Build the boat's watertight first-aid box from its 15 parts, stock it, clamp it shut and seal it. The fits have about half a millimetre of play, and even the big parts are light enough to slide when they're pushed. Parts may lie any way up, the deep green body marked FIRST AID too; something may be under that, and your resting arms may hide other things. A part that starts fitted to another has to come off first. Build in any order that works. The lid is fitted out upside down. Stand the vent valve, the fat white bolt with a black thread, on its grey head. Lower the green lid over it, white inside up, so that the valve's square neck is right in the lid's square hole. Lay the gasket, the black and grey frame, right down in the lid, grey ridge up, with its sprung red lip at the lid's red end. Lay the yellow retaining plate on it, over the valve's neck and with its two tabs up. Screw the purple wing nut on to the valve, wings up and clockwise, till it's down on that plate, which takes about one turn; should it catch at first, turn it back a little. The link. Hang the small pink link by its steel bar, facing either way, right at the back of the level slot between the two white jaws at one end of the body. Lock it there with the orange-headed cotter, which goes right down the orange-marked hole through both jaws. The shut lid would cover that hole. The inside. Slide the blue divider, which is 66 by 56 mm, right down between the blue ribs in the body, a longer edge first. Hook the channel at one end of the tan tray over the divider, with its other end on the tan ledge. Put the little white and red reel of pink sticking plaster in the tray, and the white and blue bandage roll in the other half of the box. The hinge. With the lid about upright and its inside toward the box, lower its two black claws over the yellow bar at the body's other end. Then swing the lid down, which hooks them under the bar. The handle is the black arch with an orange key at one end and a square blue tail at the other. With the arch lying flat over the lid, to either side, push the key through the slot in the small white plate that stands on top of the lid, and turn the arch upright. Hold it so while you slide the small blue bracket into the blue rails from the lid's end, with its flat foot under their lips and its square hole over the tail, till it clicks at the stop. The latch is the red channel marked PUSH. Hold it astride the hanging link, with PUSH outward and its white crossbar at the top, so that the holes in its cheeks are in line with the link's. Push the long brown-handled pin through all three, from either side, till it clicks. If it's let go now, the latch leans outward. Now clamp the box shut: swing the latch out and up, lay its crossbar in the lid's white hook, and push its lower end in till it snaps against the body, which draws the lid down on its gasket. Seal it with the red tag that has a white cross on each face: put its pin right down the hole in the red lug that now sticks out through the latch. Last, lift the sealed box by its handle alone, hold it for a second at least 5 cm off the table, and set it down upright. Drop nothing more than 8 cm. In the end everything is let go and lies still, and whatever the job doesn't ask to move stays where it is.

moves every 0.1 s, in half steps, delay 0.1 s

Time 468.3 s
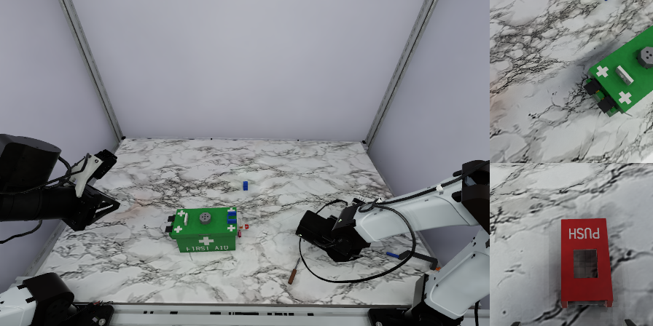C541 R581657353546560566582501442056 L431608338540571558583499444019

R523502498503500488500
R519500498503500490500
R514500498501500494500
R507500499
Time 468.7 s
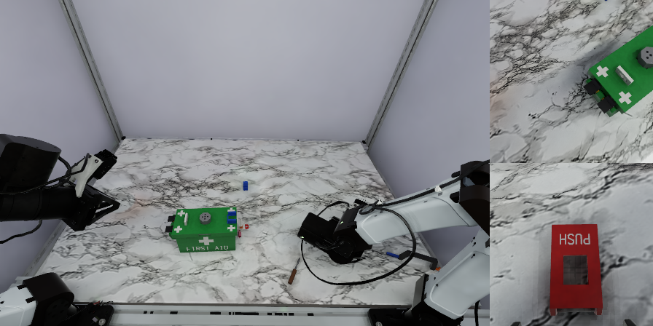C541 R583657353548557566582499442056 L431608338540571558583499444019

hold
hold
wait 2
R502508514502498501500
R506516529
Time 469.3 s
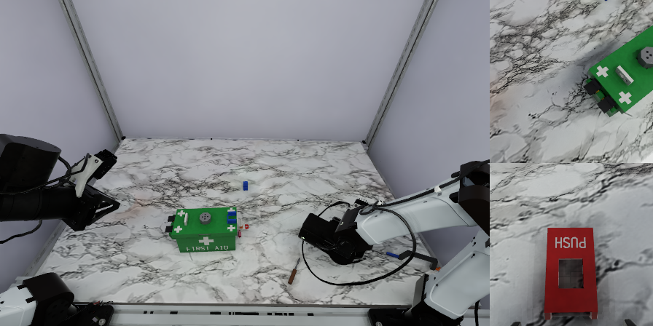C541 R584657353548557567582498442056 L431608338540571558583499444019

R507516528
R506516529
R503516526
R502512519
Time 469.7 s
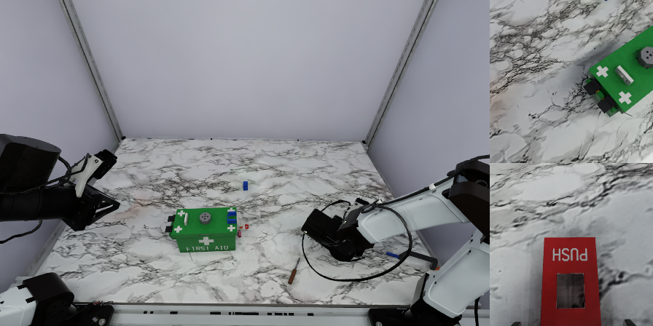C541 R586660356549556566581497442056 L431608338540571558583499444019

R502512519
R499510520
R502512519
R504514515
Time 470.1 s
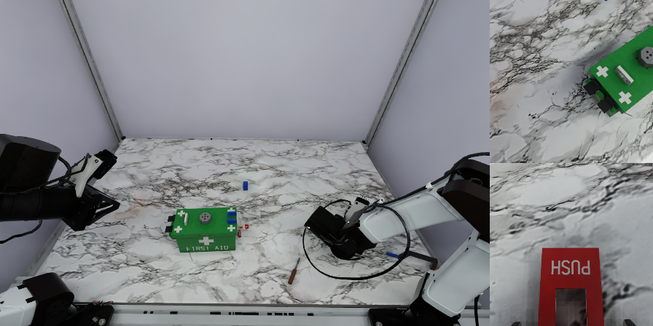C541 R588662359550556567581497442056 L431608338540571558583499444019

R502514514
R503514512498498504500
R504514511
R498510508
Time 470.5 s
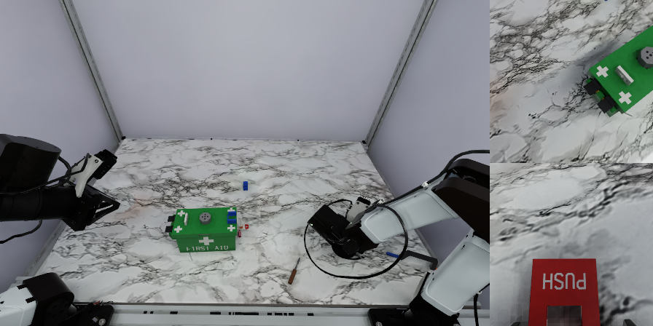C541 R590663360550555567581496442056 L431608338540571558583499444019

R493510505
R489508504
R490508502
R490508502
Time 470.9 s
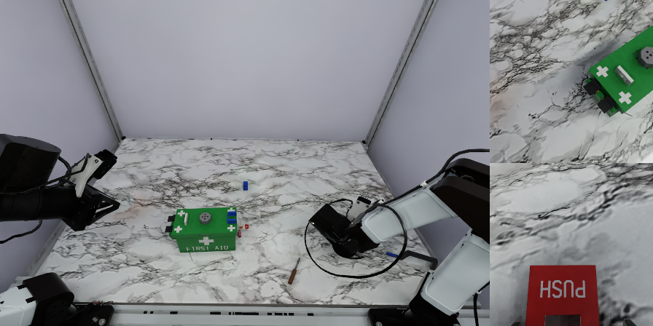C541 R591663361551555567581496442056 L431608338540571558583499444019

R490508502
R491508500
R493506501
R496504500
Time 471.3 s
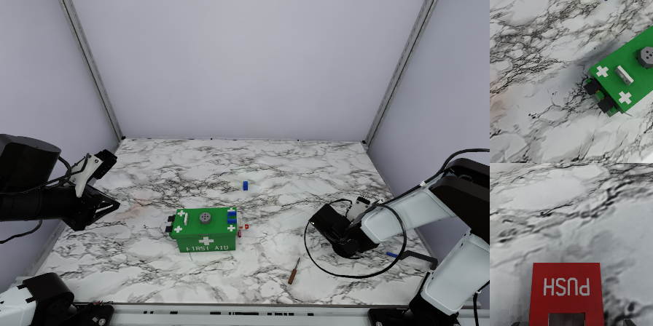C541 R590664361549556567582497442056 L431608338540571558583499444019

hold
hold
hold
hold
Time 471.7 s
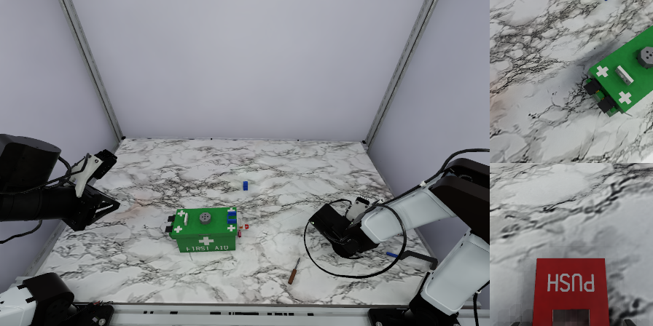C541 R590664361548557567582498443056 L431608338540571558583499444019

hold
R500498500
R499496502
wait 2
R499496502501502498460
R499498502501502498460
R499498502501502498460
R499496502503502499465
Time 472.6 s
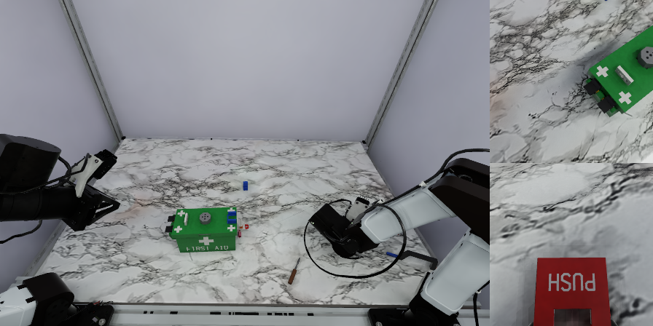C541 R590664361548557567582497443036 L431608338540571558583499444019

R498496504503502499465
R498496504502500501465
R499496502
R499496502
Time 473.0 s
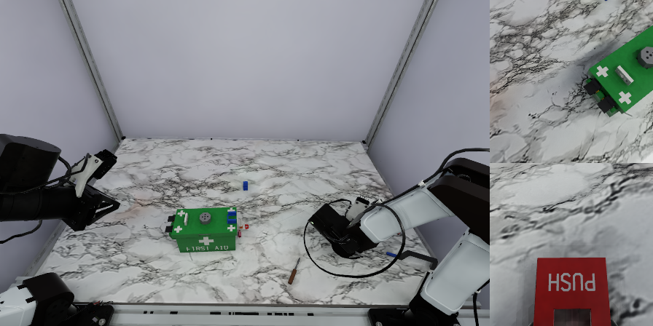C541 R590664361549557566582498442036 L431608338540571558583499444019

R499496502
R497496501
R499496502
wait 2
R500476500 L520494518506506496540
R500456500 L540490537512512494540
R477442502498500508490 L562484556520518492527
R456442503494498517490 L578480568524522492500
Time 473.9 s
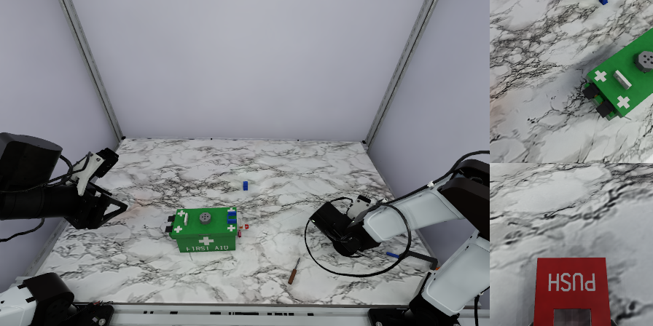C541 R589659362548556567582500442037 L434607340542569558581500441059

R442452501488496521490 L583480573528524489500
R435464491481494526490 L585476572532526489500
R433468488479494530490 L588474571536528486500
R431470487478494532490 L588470567536528486500
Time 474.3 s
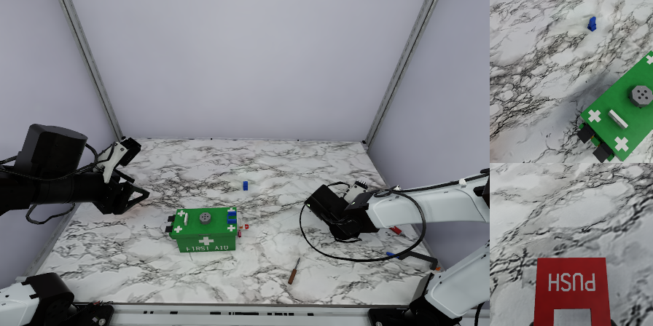C541 R581651364541561568582508443037 L443606349549564560576503435060

R426468487479494534490 L589470565537528487500
R422466487478494536490 L590470563540528486500
R426468489478494536490 L582470555540526486500
R424466488478494536490 L580472550540526486500
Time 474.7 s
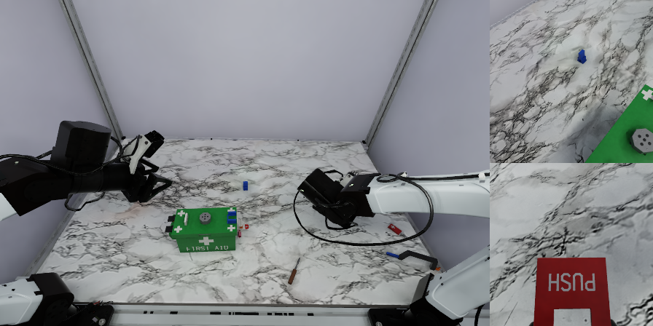C541 R570644365529571564581517445037 L454605359557555561568509428060

R419466488477494538490 L579470547542526487500
R422468487479494534490 L574472540540524486500
R417468489478492536490 L571474536542524487500
R417474489478492536490 L571474532542524487500
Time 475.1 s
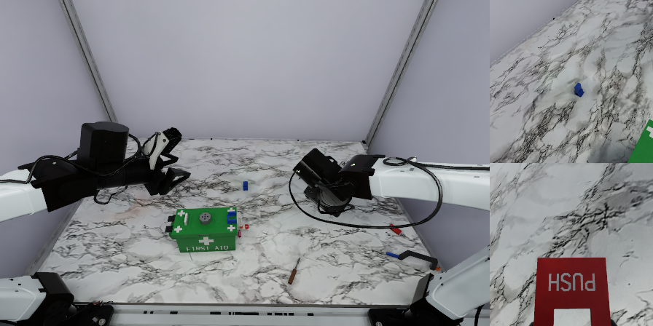C541 R559635366514578561578529445037 L465604366566543562561518423060

R419480488477492533490 L567474528542524487500
R415476488476492535490 L565476522542524487500
R410472488478492536490 L560476518544524488500
R414472490479492534490 L556476513542522487500
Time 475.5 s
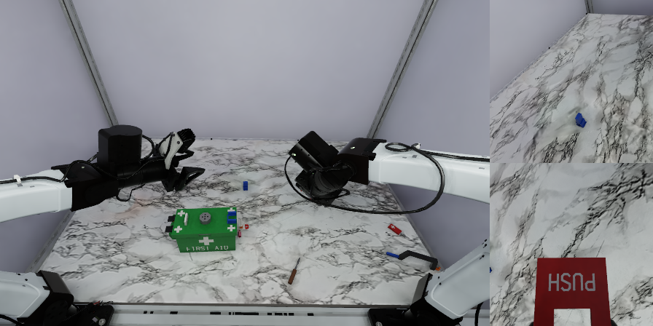C541 R549629366500583556574538445037 L474604371573532561554527421060

R409470490478490536490 L554478508542522487500
R408468489477490538490 L551480505544522488500
R411470491478490536490 L547480500542520487500
R408468489479490539490 L543480494544520488500
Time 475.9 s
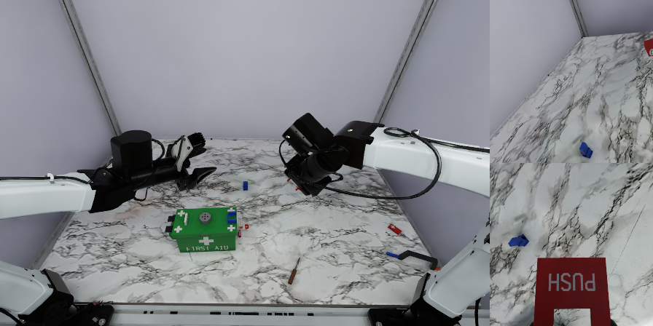C541 R538621367485585551568546444037 L481604374579520558548538421060

R405466490479490539490 L540480490546518487500
R408466489480490537490 L537480487544518488500
R403462489479490539490 L532482484544516488500
R403460489478490541490 L529482481544516486500
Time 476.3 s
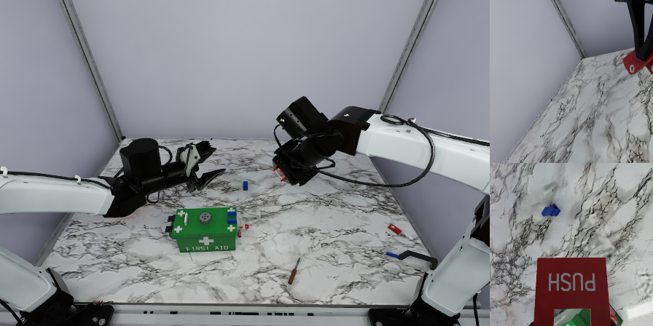C541 R527615368470583546561554442037 L487605374584509554543549424060

R408462489479490539490 L524482478542516487500
R408462489480488537490 L519484478536514489500
R415466488481488535490 L513482477532512489500
R419468488484488532490 L509482477527508491500
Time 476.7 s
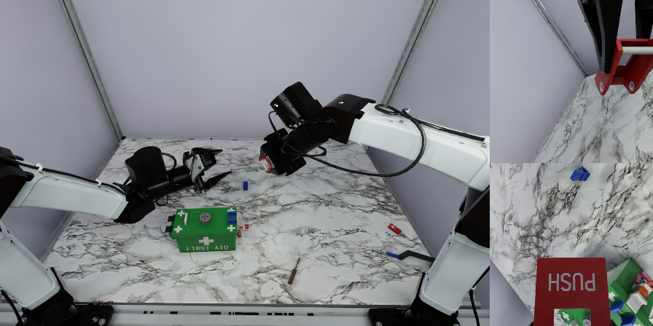C541 R516608369456580540553560440037 L491605373587498549541559430060

R428474488486490529490 L505488480521508492500
R439478488489490523490 L504494482516506494500
R442480492491490523490 L500496487512504497500
R448480493492492521490 L499500488508502497500
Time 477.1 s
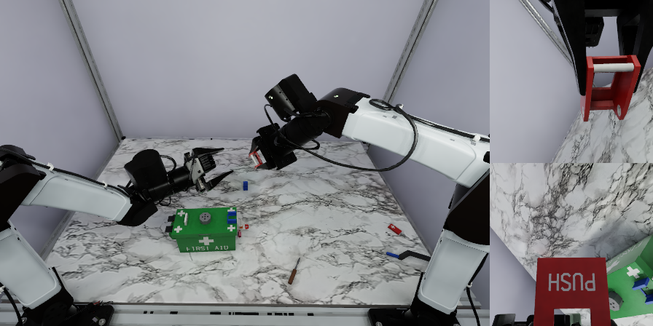C541 R510604369448577536548561438037 L492603371588491546541563434060

R450482494492492521490 L499504488505502498500
R452480495495492520490 L499504488
R452480495495490520490 L500506491
R451480496495490520490 L500504496
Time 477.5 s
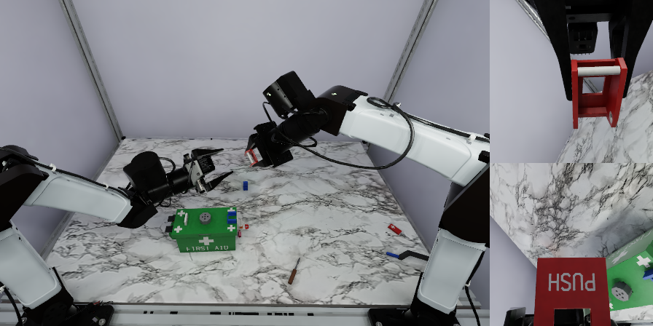C541 R507603368445576534546562436037 L492603370588489545541564435060

R450478498497490521490
R455482496496492518490
R460486496498492514490
R464486496500492513490
